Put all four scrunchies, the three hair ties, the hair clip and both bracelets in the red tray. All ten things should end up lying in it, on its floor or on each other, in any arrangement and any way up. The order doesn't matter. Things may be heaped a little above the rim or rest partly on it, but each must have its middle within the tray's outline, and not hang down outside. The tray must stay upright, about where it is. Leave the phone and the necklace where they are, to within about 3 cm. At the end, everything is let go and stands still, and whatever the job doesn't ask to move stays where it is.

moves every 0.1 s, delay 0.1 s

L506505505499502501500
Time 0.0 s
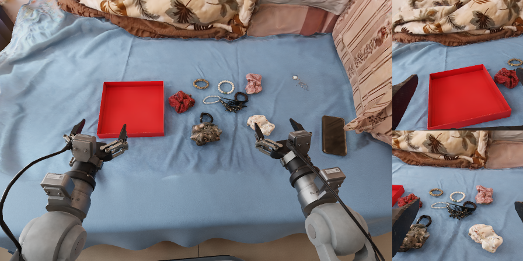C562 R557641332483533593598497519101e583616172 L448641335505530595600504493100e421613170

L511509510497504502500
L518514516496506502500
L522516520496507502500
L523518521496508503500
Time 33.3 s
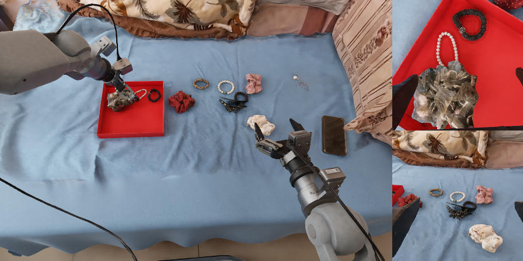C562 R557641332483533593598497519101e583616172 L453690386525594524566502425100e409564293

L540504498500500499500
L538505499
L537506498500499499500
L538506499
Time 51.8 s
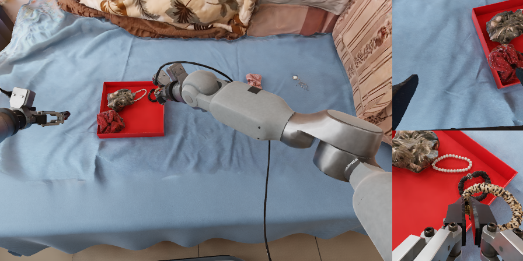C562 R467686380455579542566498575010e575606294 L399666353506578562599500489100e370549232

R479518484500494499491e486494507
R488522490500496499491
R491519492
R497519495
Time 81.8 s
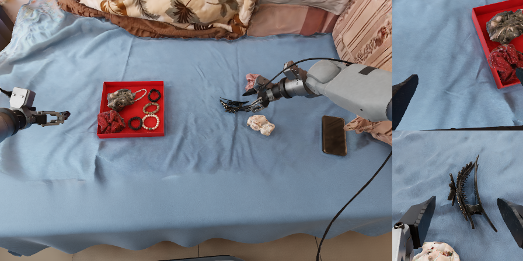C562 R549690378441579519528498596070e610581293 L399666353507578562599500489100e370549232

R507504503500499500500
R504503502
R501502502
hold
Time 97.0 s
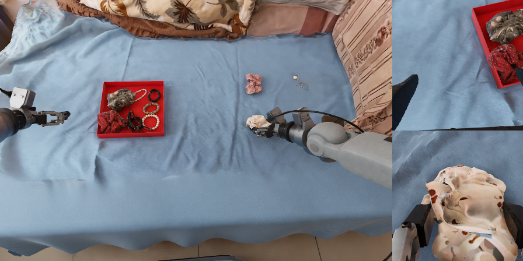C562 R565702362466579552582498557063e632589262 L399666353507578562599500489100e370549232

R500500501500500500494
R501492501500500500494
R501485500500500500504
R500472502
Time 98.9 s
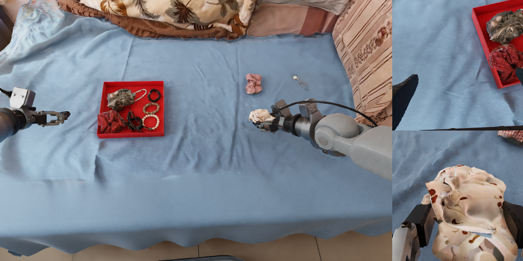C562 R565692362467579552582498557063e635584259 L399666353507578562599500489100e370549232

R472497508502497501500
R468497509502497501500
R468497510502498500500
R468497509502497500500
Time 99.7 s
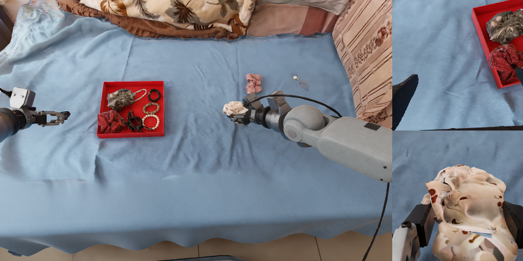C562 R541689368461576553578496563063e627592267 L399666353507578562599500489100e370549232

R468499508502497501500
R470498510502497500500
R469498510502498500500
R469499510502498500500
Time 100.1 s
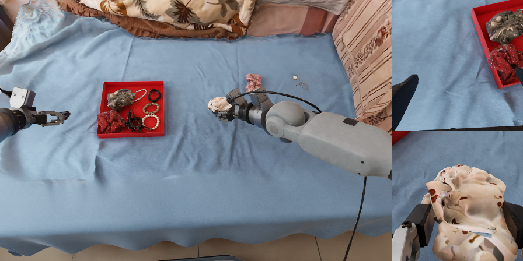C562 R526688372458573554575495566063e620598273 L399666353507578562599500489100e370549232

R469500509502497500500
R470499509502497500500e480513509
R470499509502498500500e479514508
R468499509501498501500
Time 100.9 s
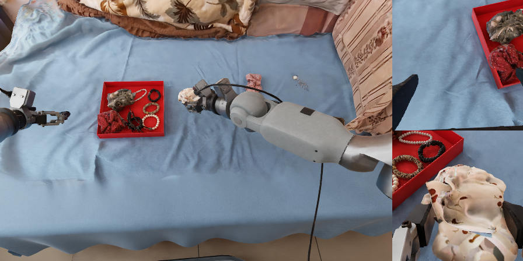C562 R498685379452569554570492571063e603605282 L399666353507578562599500489100e370549232

R470499510502498500500
R469499510502498501500e474509508
R468499510502497501500e473508507
R470500510502498501500
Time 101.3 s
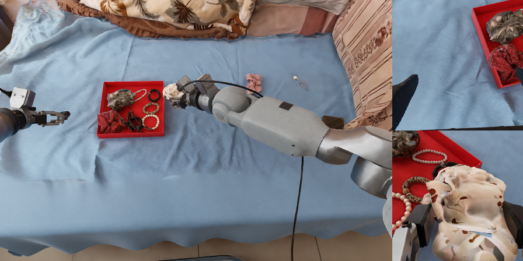C562 R484684382449567554566491574063e592608287 L399666353507578562599500489100e370549232

R470502510502498500500
R469503511502497500500
R470507510502497500500
R472511511502498500500
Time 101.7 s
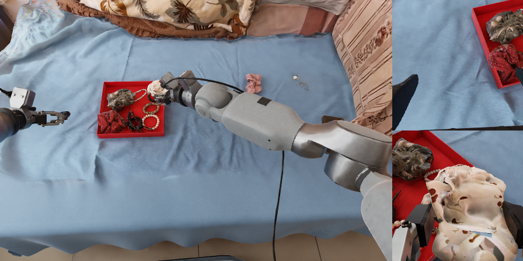C562 R470684386446565554563489577063e580609290 L399666353507578562599500489100e370549232

R477517509
R484519507501499500500
R490518506
R497518505
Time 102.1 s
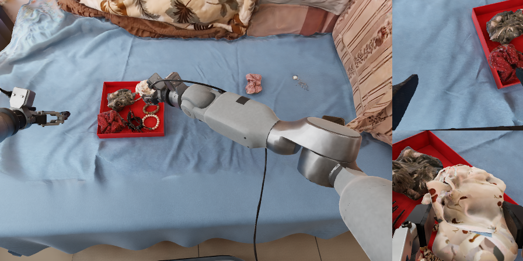C562 R459689389444563553561488578063e568610292 L399666353507578562599500489100e370549232

R499516502
R501515501
R501514500
R500512499
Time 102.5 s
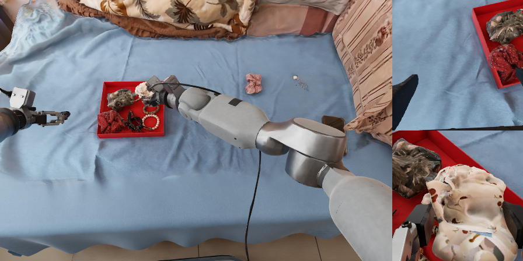C562 R458694390444563554561488578063e562611292 L399666353507578562599500489100e370549232

R501511499
R501511499
R500509500
R501507499500500499522
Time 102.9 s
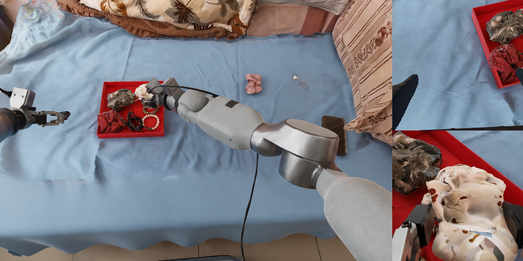C562 R457697390444563554561488578063e559611292 L399666353507578562599500489100e370549232

R502506499500500499522
R502505499500500500515
R501504499
R501504499
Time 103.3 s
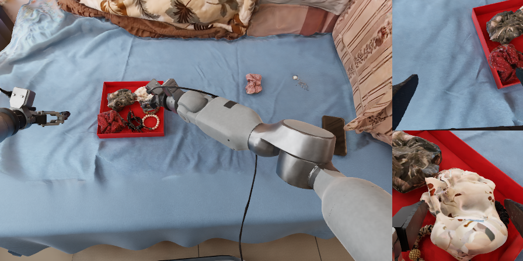C562 R457698390444563554561488578083e557611291 L399666353507578562599500489100e370549232

R501503499
R501502498
R501502499
R501502499
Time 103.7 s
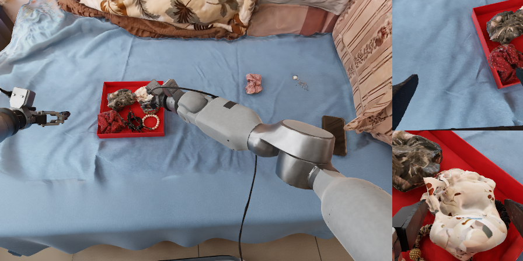C562 R457698390444563554561488578083e557611291 L399666353507578562599500489100e370549232

hold
hold
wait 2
R504492498
R507484495500501500500
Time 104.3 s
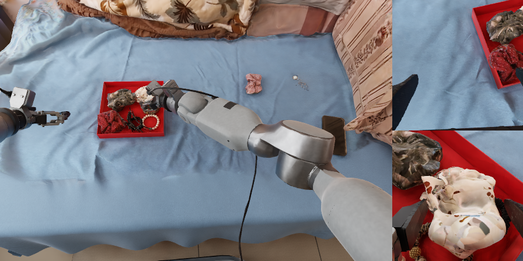C562 R458698390444564554561488578083e559611291 L399666353507578562599500489100e370549232

R513476493498506501500
R514471491496509502500
R518474493495510503500
R523479497496511503500
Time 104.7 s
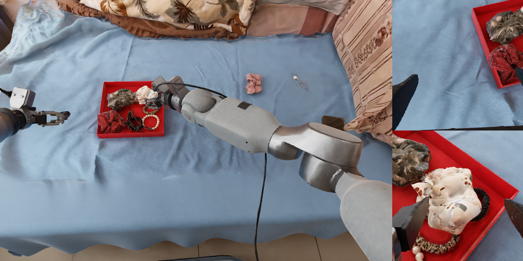C562 R466691388451566557569490571083e571612290 L399666353507578562599500489100e370549232

R530488501496511502500
R531494502495511502500
R533497505495511501500
R533498505496511501500
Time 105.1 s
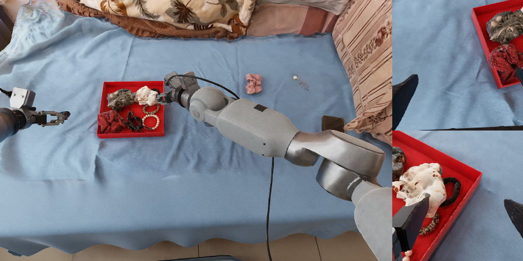C562 R479687389459569560580496559083e580614286 L399666353507578562599500489100e370549232

R534498506496511501500
R534499505495511502500
R534498507496512502500
R535499507496512501500
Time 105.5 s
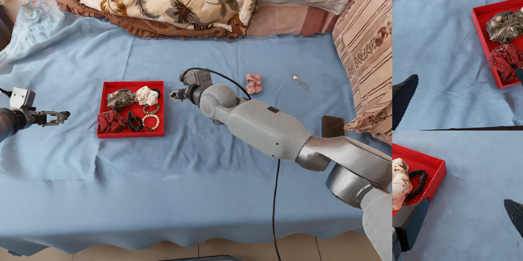C562 R493687392468572562589500545083e585615283 L399666353507578562599500489100e370549232

R534499505495511501500
R535498506495512501500
R535498507496512501505
R534499506496511502505e510495500
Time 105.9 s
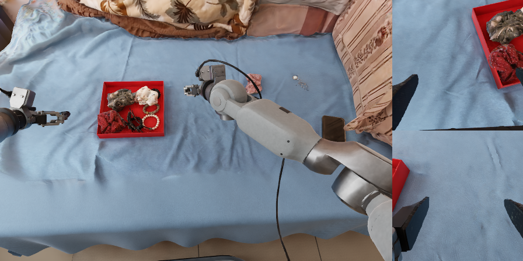C562 R508687395479576562596503529084e588616280 L399666353507578562599500489100e370549232

R536500506495512502505e511494502
R537497509496512500500
R533496509496511501500
R536498508496511501500
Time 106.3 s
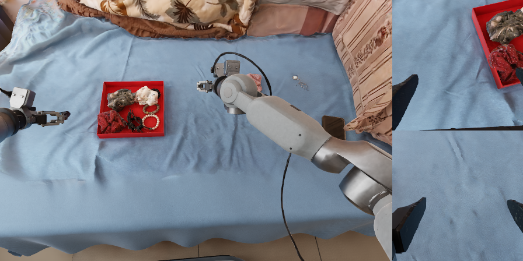C562 R522687397488580559599507512089e591615280 L399666353507578562599500489100e370549232

R538499508496512501500
R537500507496512501500
R537500507495512501505e506493505
R538501506495512501505e506491507
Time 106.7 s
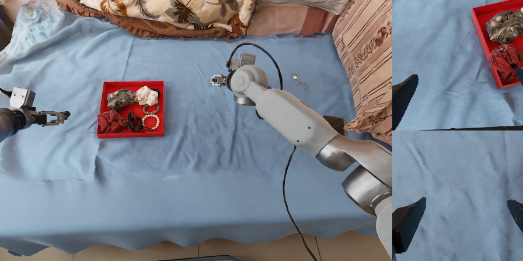C562 R537687400496583555599508495090e593614280 L399666353507578562599500489100e370549232

R538497510497512500500
R536498508496512501500
R522498506498507501500
R519498506498506500500
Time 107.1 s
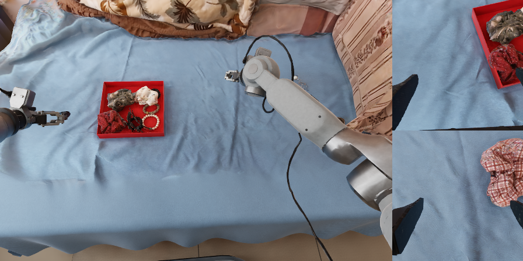C562 R552688402504586550597508478094e594612282 L399666353507578562599500489100e370549232

R520500505497507501500e502492508
R521498506498507501500e503490508
R516497505499504499500
R511501503499503500500
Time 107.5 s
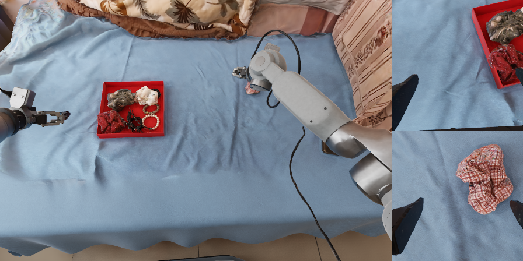C562 R559688404508588547595508470094e595609284 L399666353507578562599500489100e370549232

R510502503499503501500
R509502503499503501500
R507500504499503501500
R505500504e501492507
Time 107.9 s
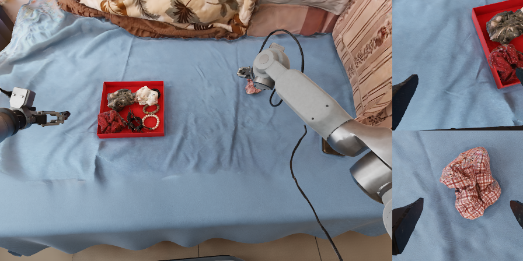C562 R564689404510589545594507466094e595609284 L399666353507578562599500489100e370549232

R506500504499502500500e502492507
R509500504499502499500
R507500503499503500500
R503500502
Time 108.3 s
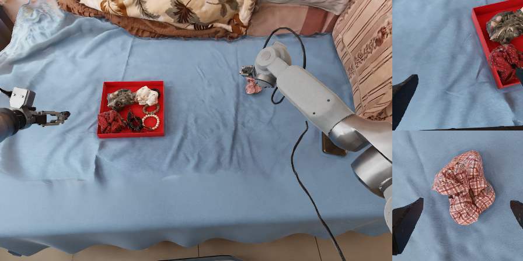C562 R567690405511589543593507463094e595607286 L399666353507578562599500489100e370549232

R500498502
R499498502
R499498502
R499498502
R498498502
R498498501
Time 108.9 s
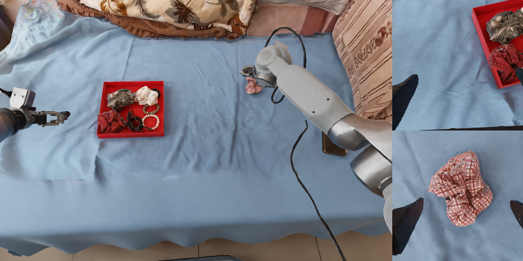C562 R567690406511590543592507462094e594606287 L399666353507578562599500489100e370549232

hold
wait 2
R501510506
R503520511
R506527511
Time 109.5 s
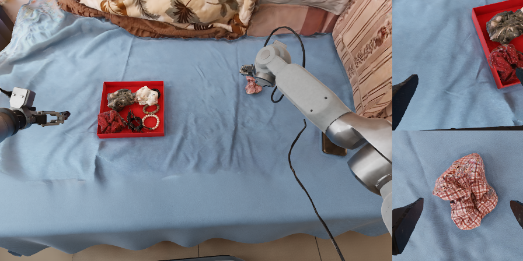C562 R566691408510589544592508462094e592606288 L399666353507578562599500489100e370549232

R509528511
R508522509500500499495
R508517506500500499495
R507510502499501499488
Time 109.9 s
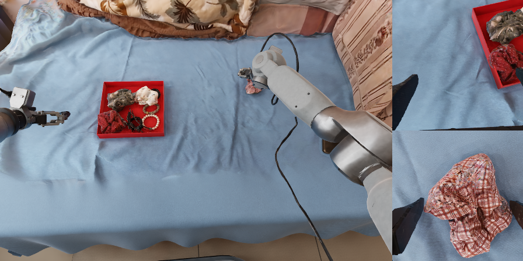C562 R567701412510589544592508462091e584605292 L399666353507578562599500489100e370549232

R504504500499501499488
R501500500500500499488
R500501499500500500488
R500501499500499500488
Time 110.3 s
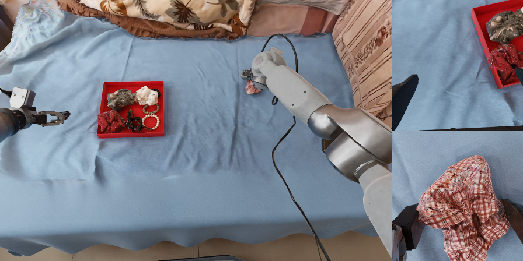C562 R568702413511589543592508461076e582605293 L399666353507578562599500489100e370549232

R501501499500500500488
R501501499500500500488
R500501499500500500488
R500501499500500500488
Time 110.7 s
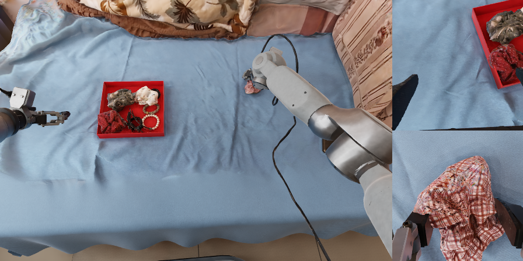C562 R569702413511589543592508462060e583605293 L399666353507578562599500489100e370549232

R500500500500500500488
R500500500500500500488
R500500500500500500494
R500500500500500500494
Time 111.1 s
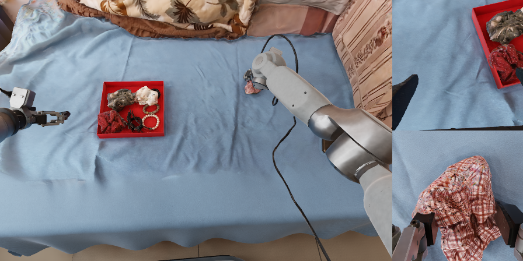C562 R568702413511589544592508462054e583605293 L399666353507578562599500489100e370549232

R500493500500500500494
R500485500500500500504
R499473501
R497466502
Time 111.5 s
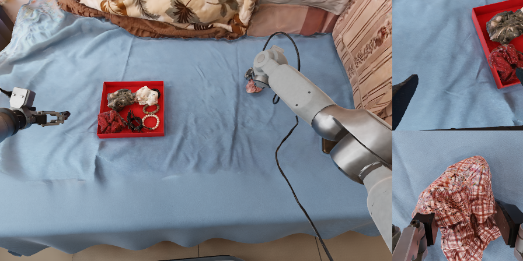C562 R569699412511590543592507461054e585605292 L399666353507578562599500489100e370549232

R496477503
R495490503
R497498500
hold
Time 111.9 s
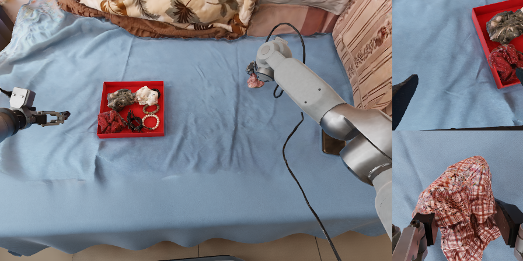C562 R569692413511589544592508462054e589604291 L399666353507578562599500489100e370549232

hold
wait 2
R492499497500496500500
R484498493500493501500
R474499488501489501500
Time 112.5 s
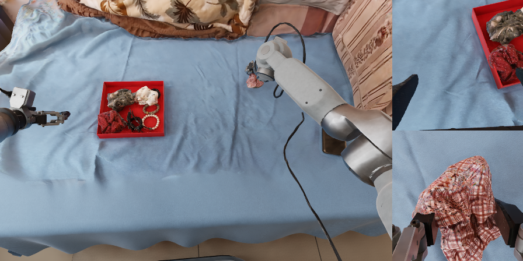C562 R567691412509589544593508465054e590604291 L399666353507578562599500489100e370549232

R467499486501486501500
R464499484500484501500
R464498485501485502500
R466498485501485502500e514492498
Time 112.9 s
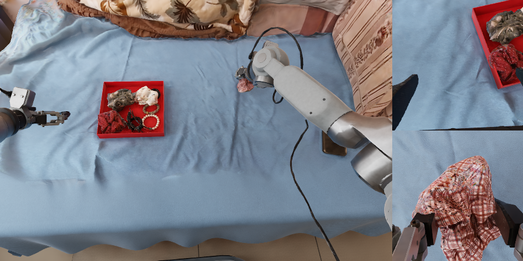C562 R554690406498589545598510483054e595605288 L399666353507578562599500489100e370549232

R466499483500485501500e513490501
R468497485501485500500
R465496486501485501500
R466498484501485501500
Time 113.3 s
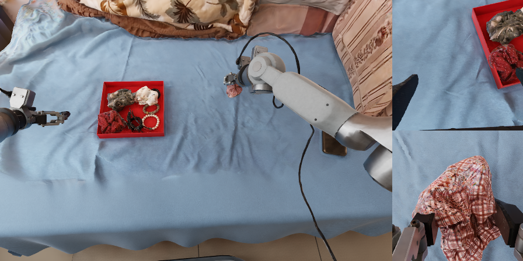C562 R540690400487589544599513504054e599602287 L399666353507578562599500489100e370549232

R467497485501485502500e506488506
R467497485501485502500e505485509
R469496487501486501500
R467497486501486501500
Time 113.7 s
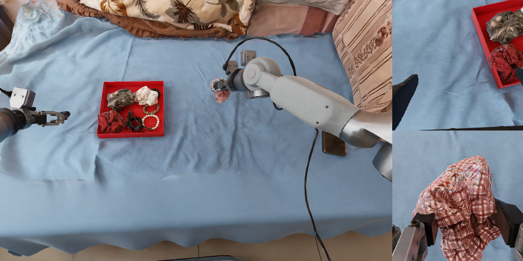C562 R527689393475588541596515525054e601599289 L399666353507578562599500489100e370549232

R466498485501485501500
R465497484501485501500e496486512
R466497485501485501500e495483514
R467497486501485501500
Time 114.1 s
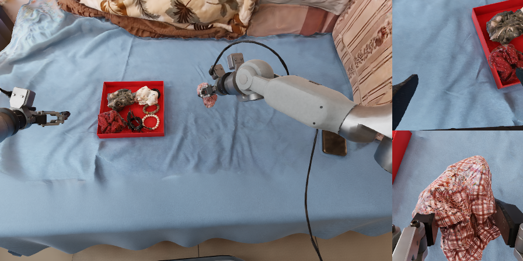C562 R513688386465587535588517544054e600596292 L399666353507578562599500489100e370549232

R468498486501486501500
R469498486501486501500
R468498486501485501500e487486515
R469498486501485501500e485484516
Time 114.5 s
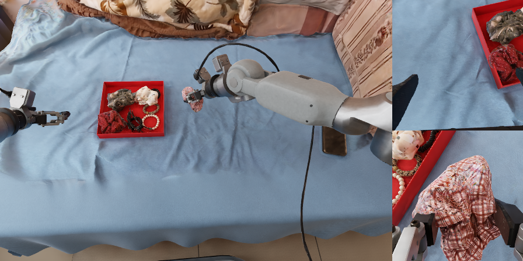C562 R499687379456585528576519562054e596592296 L399666353507578562599500489100e370549232

R470498487501486500500
R470499487501486501500
R468498486501486501500
R471499488501486501500
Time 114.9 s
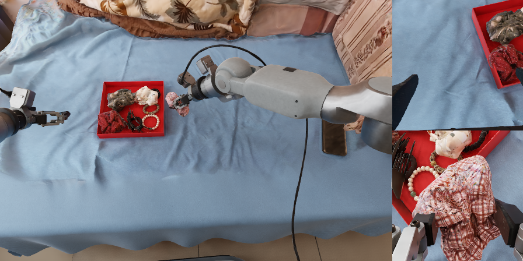C562 R486686372449584518561520577054e589588301 L399666353507578562599500489100e370549232

R469499488502486501500e475490513
R470503489502486501500e472491512
R470505487501485501500
R475509490501487500500
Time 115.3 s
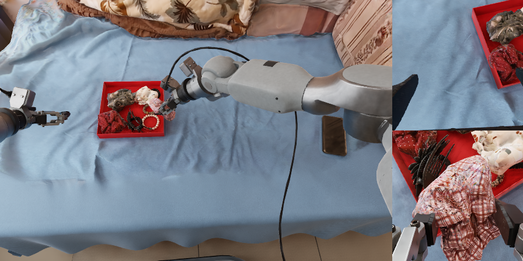C562 R472686365444583508543520588054e579586305 L399666353507578562599500489100e370549232

R481511493501490500500
R485510495501492500500
R492513497501496500500
R495514499
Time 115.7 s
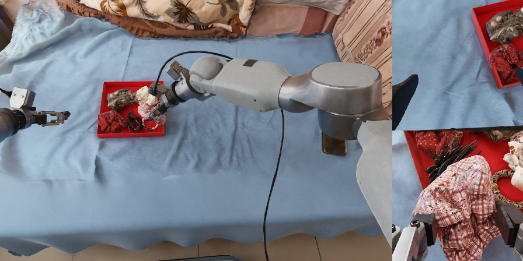C562 R463690362443582501530520593054e568587307 L399666353507578562599500489100e370549232

R498514498
R497510498
R497508498
R497508498
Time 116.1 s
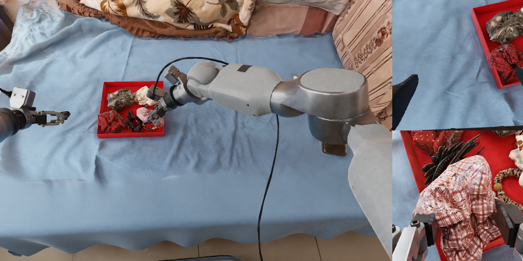C562 R462694361443582501530520593053e565589306 L399666353507578562599500489100e370549232

R497508498
R498506498
R499505498500499500536
R499505498500498500536e496508496
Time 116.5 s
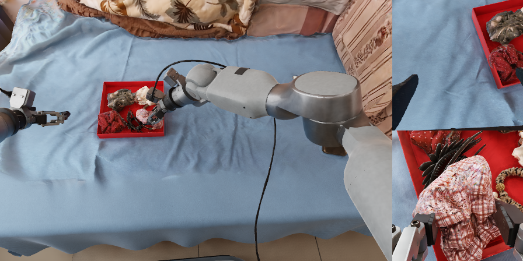C562 R461696361443582501530519593058e563591305 L399666353507578562599500489100e370549232

R499504497500499500526e497507497
R497501497499500500508
R498501497
hold
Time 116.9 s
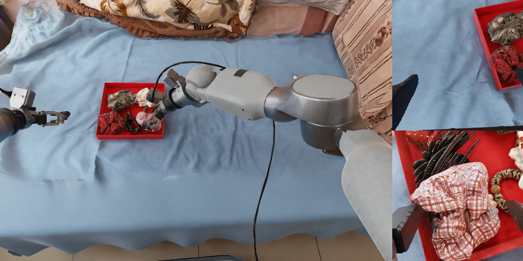C562 R461697361443582501529519594088e563592304 L399666353507578562599500489100e370549232

hold
hold
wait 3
R502493500
R505486500
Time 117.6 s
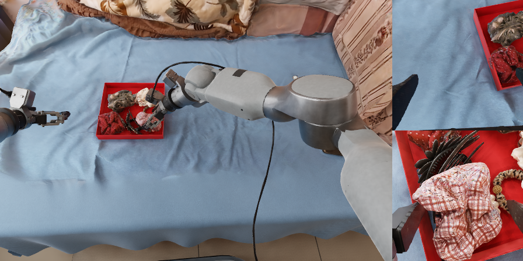C562 R461697360443582500528519594088e563592305 L399666353507578562599500489100e370549232

R507477501
R507471500
R506469499
R506469499
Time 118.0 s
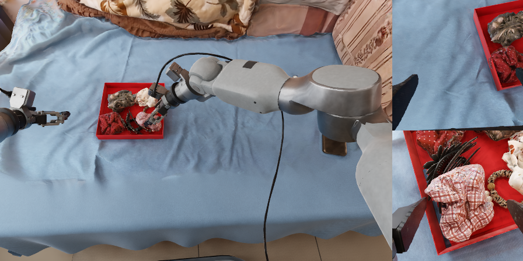C562 R465689361444583500529519594088e570587306 L399666353507578562599500489100e370549232

R506469498500500501507
R507469499500500501507
R507470499500500501510
R507469499500500501506
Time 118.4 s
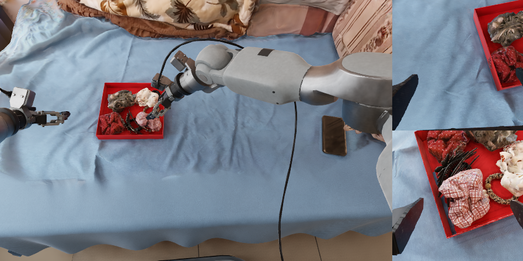C562 R468677360443582500529519594095e579581308 L399666353507578562599500489100e370549232

R506474499
R504478500
R502488499
R500495500e501493502
